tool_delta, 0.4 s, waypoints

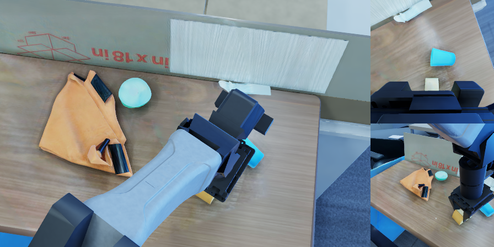R 38 803 232, 14 96 22, 83 0 -55, 36. Camera 823, 0 91 40, 100 0 0

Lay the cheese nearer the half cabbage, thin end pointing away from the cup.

R500500500500500500488
